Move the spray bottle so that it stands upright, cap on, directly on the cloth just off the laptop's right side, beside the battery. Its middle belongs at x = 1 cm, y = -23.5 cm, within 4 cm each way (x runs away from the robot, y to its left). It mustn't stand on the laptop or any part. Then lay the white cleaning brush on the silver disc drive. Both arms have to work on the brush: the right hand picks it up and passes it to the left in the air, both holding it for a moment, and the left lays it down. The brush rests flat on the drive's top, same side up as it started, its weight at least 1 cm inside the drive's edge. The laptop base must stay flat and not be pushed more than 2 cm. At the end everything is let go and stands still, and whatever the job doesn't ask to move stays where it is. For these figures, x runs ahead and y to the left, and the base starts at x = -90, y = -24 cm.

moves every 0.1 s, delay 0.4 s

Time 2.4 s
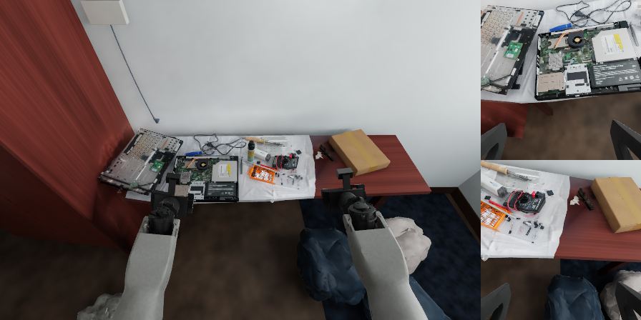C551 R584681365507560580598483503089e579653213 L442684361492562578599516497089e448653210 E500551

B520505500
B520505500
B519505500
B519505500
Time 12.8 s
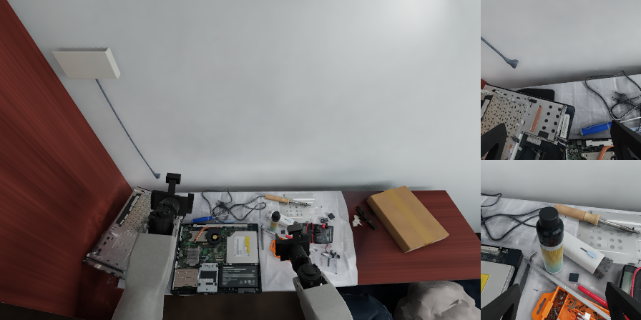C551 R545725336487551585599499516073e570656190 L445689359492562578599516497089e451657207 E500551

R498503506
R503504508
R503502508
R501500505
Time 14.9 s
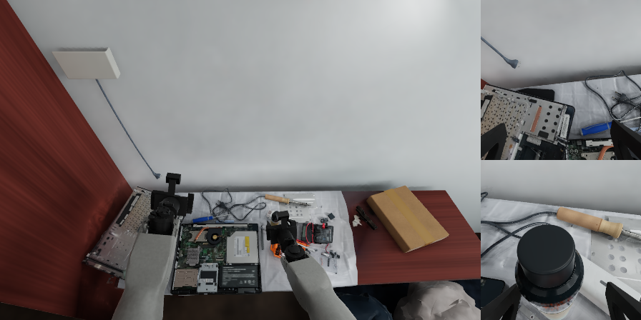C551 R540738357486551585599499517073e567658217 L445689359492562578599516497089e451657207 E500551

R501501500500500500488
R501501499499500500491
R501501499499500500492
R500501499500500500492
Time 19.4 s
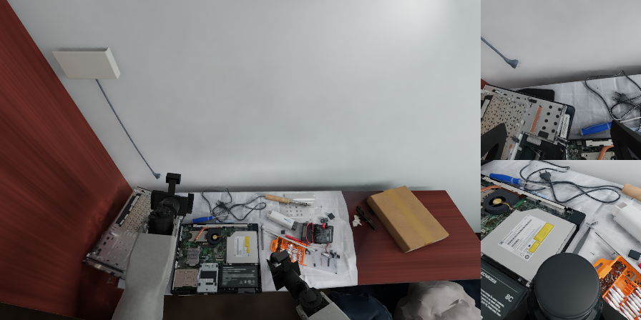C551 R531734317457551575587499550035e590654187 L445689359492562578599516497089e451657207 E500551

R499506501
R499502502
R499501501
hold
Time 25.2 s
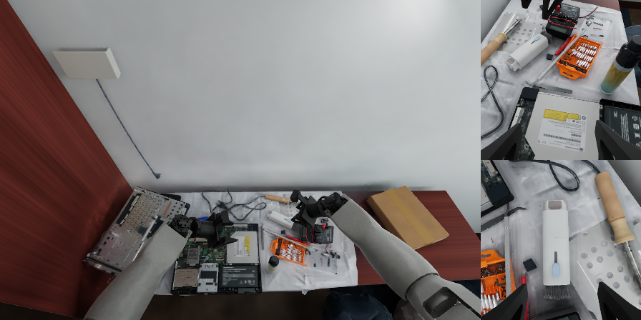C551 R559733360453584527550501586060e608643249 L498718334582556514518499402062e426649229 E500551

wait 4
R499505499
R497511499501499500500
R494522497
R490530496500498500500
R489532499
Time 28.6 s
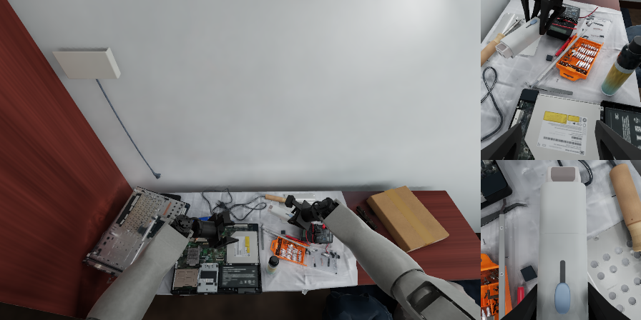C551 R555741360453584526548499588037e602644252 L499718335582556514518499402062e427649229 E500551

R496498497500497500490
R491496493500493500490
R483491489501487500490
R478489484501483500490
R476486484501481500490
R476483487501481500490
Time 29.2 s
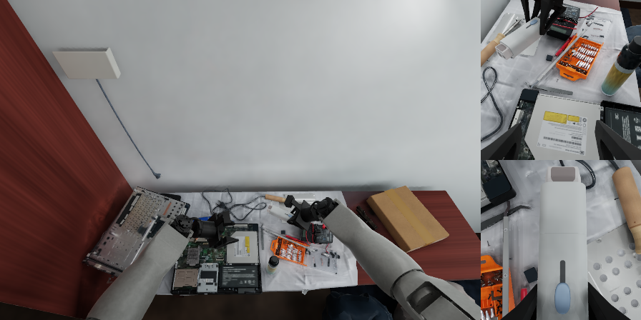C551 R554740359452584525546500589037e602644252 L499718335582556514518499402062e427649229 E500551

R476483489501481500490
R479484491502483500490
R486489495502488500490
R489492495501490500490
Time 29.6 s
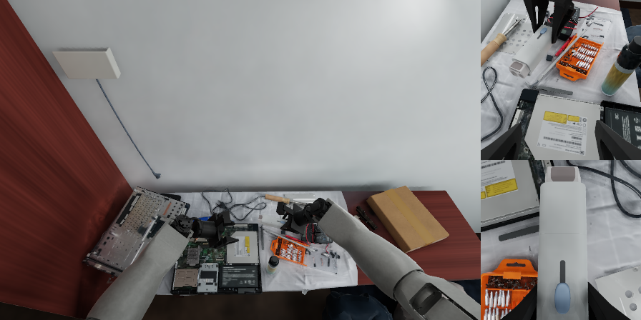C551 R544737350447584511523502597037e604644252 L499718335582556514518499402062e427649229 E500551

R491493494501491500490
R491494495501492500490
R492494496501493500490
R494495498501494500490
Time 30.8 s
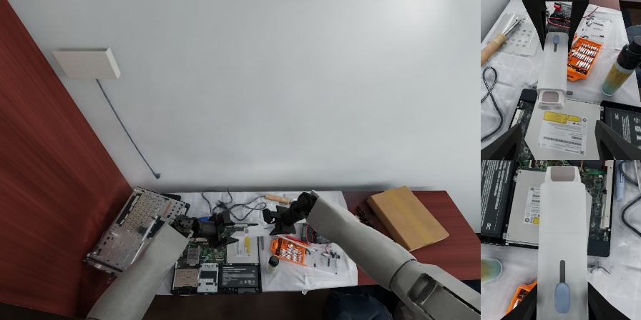C551 R531729341446584492487501599037e604641256 L499718335582556514518499402062e427649229 E500551

hold
hold
hold
hold
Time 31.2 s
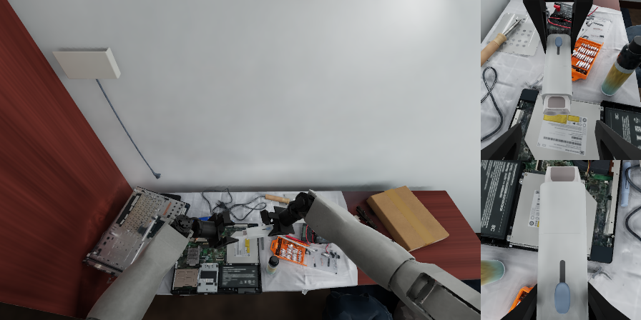C551 R529729340446584491484501599037e604641257 L499718335582556514518499402062e427649229 E500551

hold
L505502502
L511505504500501500500
L520510506
L525511507500502500500
L522509506
L517507505
L512506504
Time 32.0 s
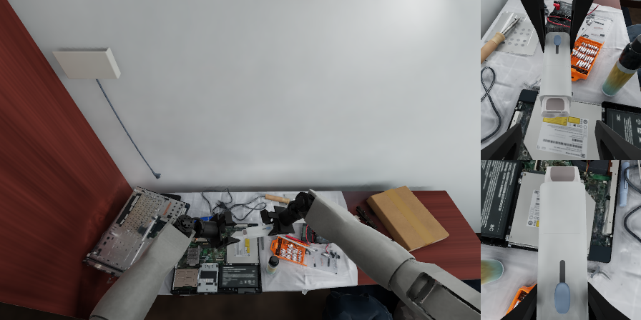C551 R529729341446584491484500599037e604641257 L501720335582556514517499401062e429650231 E500551

L510507503
L509506502
L507505502
L507502502
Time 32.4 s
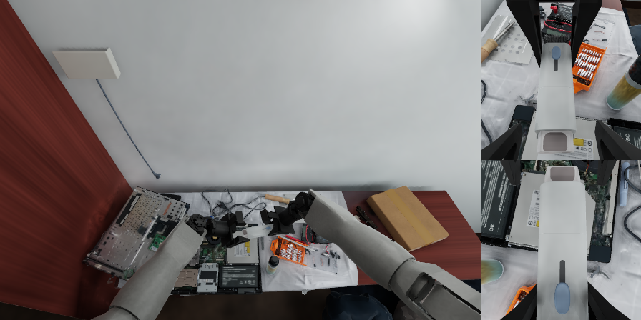C551 R529729341446584491484500599037e604641257 L510724337582556512515499401062e436651235 E500551

L505502502
L505503502
L506504501
L506503501
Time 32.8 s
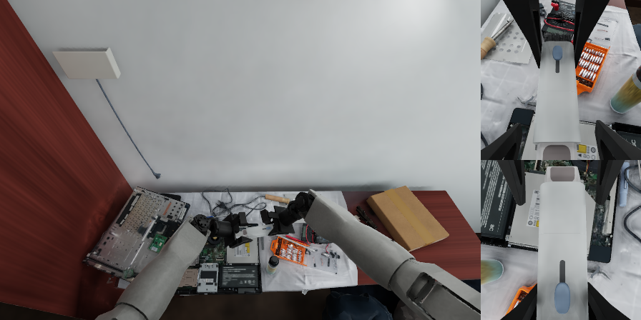C551 R529729341446584491484500599037e604641257 L512726338582556512515499401062e438651236 E500551

L503501501500500500463
L500500501500500500463
L499500501501500500477
L499500501500500500489
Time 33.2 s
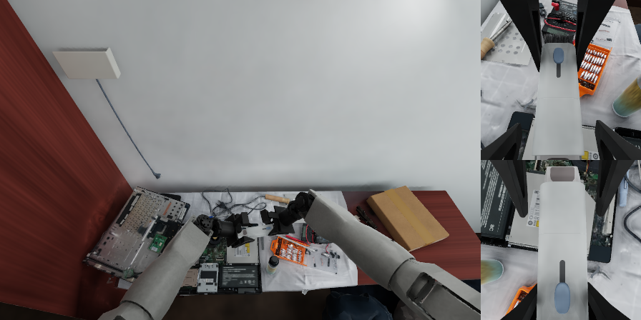C551 R529729341446584491484500599037e604641257 L515728338582556512515499401062e440651237 E500551

L499500500500500500489
L499500500500500500489
hold
hold
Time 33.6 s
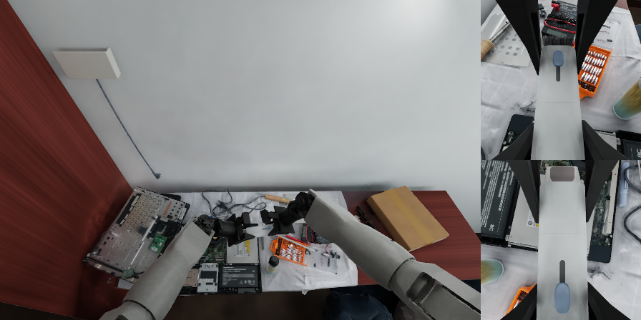C551 R529729341446584491484500599037e604641257 L515728338582556512516499401037e441651238 E500551

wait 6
R500500500500500500526
R500500500500500500526
R500500500500500500519
hold
hold
hold
hold
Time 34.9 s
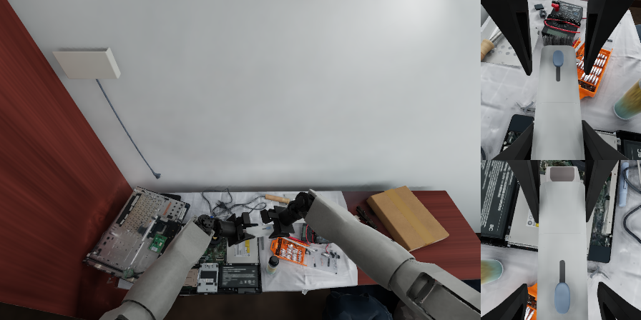C551 R529729341446584491484500599060e604641257 L515728338582556513516499401037e441651238 E500551

R504493501
R509487501
R516479502 L498502499500497500490
R524474503 L496504497500495500490
R522479503 L496504495500496500490
R525482502500506501500 L493509490499491500490
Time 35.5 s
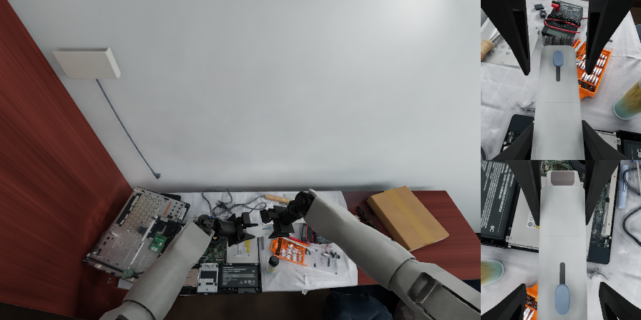C551 R529727341446584491483500599062e605641257 L515728338582556513516499401037e441651237 E500551

R527482500499509503500 L487510491500485500490
R522489496499507503500 L489510489499489500490
R528494495499509502500 L490514484498490500490
R532492496499513503500 L488512488499485500490
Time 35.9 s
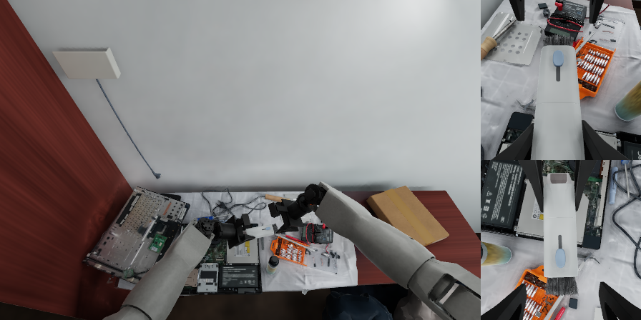C551 R536717343446584492484499599062e613638255 L514729338581556518521500402037e440652234 E500551

R522494493498509503500 L492506492500488499490
R520499494498506501500 L492509487499489499490
R516498497499506501500 L490512486499485499490
R507497497500504502500 L488514486500482499490
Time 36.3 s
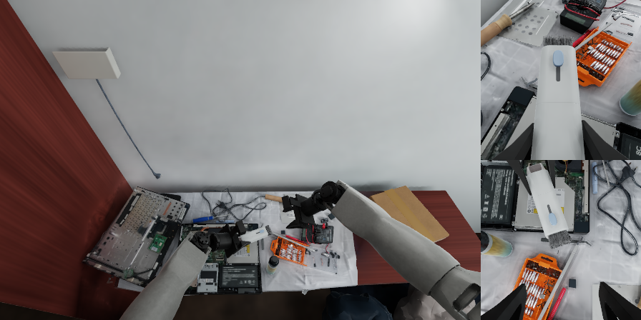C551 R545710344441581499498499600062e621637250 L509733335576557532539500408037e440654224 E500551

R503502495 L490519481499486499490
R501503496 L495514485498492499490
R500502498 L498511492499496499490
R501502498 L497508500
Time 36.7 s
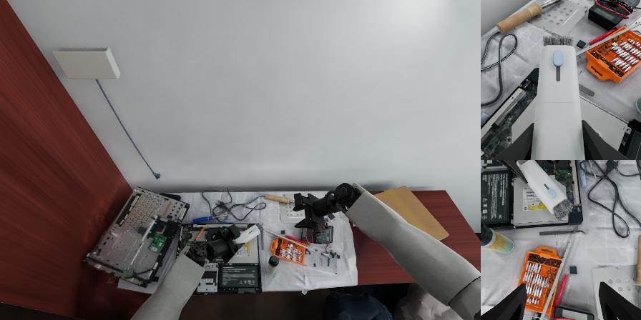C551 R552708344439579505507500600062e626636245 L503736334567556549558502418037e440655214 E500551

R501502498 L497507502
R500501499 L498507501500499499490
L498506501
L499504501501498499490
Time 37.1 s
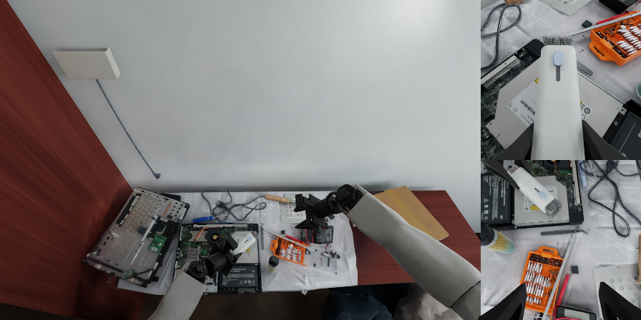C551 R553708343438579505508500600062e627636244 L500743327562557554566500425037e443656207 E500551

L500504502
L501505501
L501505501
L501502503
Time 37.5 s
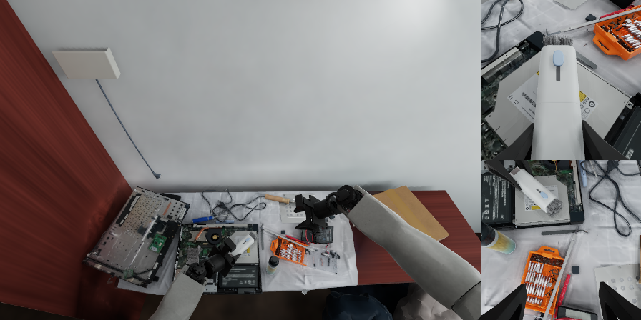C551 R553708342438579505508500600062e627636244 L499746327562557555567499426037e444656208 E500551

L501499503
L501499502
L501499502
L501499502
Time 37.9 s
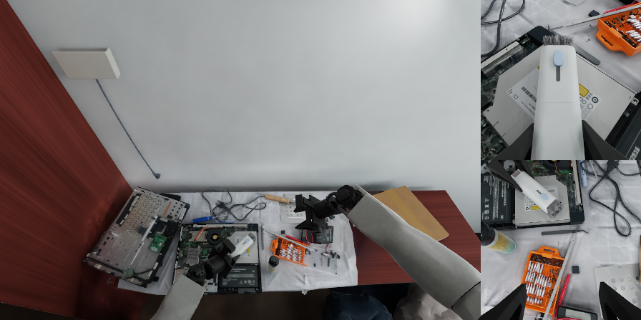C551 R553708342438579505508500600062e627636244 L498748327561556556568500426037e445656208 E500551

L501499502
L501499501
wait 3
L500500500500500500525
L500500500500500500525
L500500500500500500518
hold
hold
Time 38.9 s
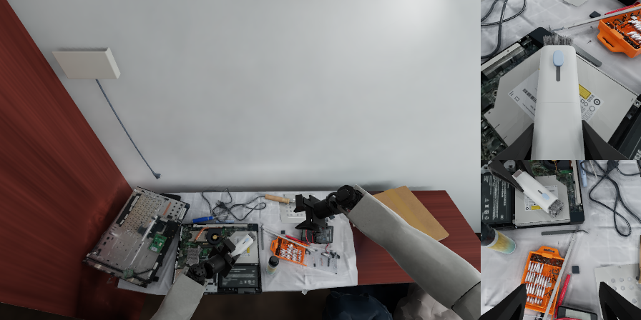C551 R553708342438579505508500600062e627636244 L499748327561556556568500426040e445656209 E500551

hold
hold
L498495498
L495490496
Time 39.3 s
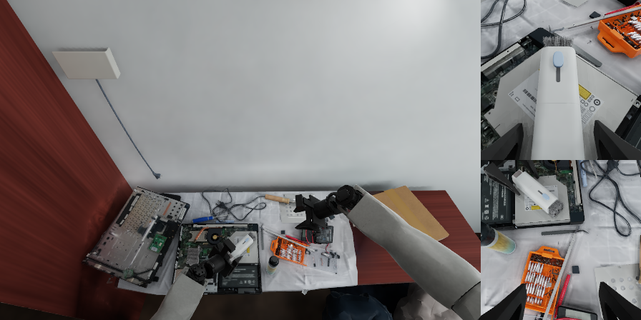C551 R553708342438579505508500600062e627636244 L499748327561556556568500426060e445656208 E500551

L491479491
L484475485
L479472479
L479471477
L479469477
L479468477
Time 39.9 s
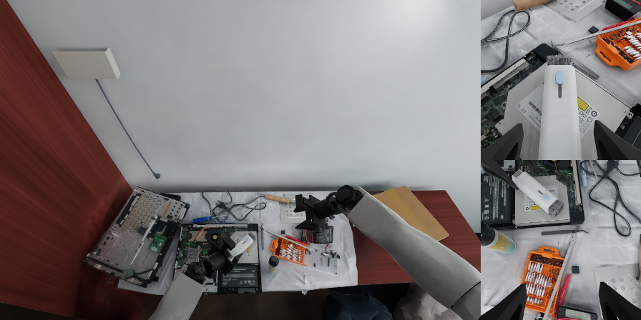C551 R553708342438579505508500600062e627636244 L498740327562554557568500427060e442656205 E500551

L483476481
L488484485
L494495490
L498500495
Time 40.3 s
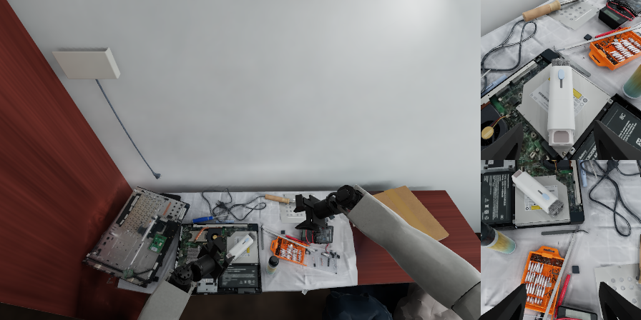C551 R553708342438579505508500600062e627636244 L491727321561554557568500427060e433653194 E500551

L500501497
L500502497
L500502498
L499501498
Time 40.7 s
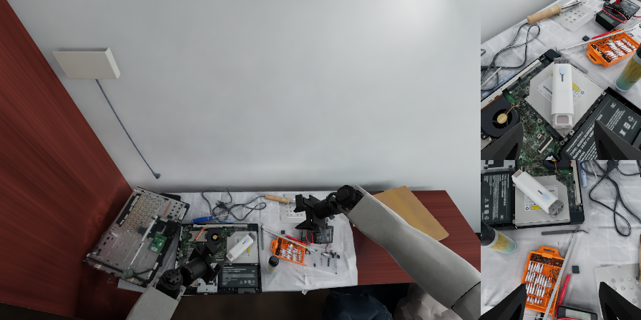C551 R553708342438579505508500600062e627636244 L486721317561555557568501427060e428650188 E500551

L499501498
L500501498
hold
hold
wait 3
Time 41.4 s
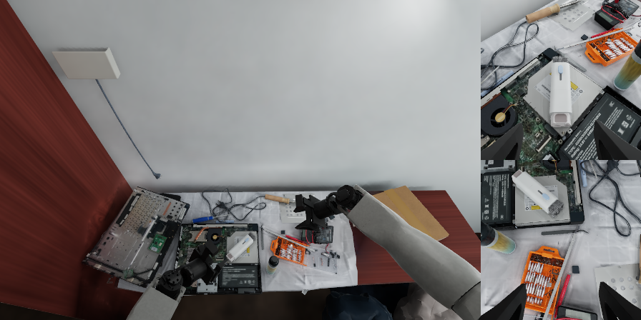C551 R553708342438579505508500600062e627636244 L486721316561555557568500427060e428650188 E500551

hold
hold
hold
hold
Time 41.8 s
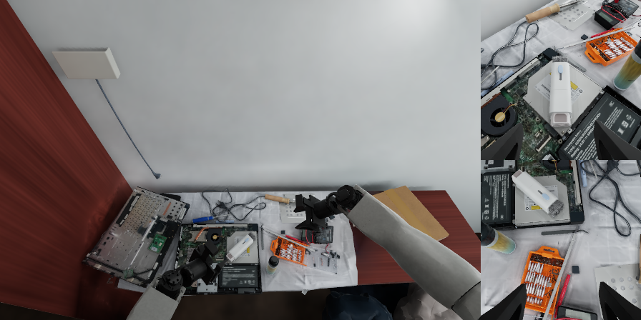C551 R553708342438579505508500600062e627636244 L486721316561555557568500427060e428650188 E500551

hold
hold
hold
hold
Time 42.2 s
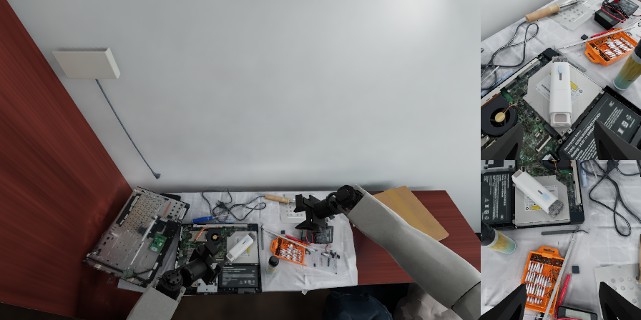C551 R553708342438579505508500600062e627636244 L486721316561555557568500427060e428650188 E500551

done
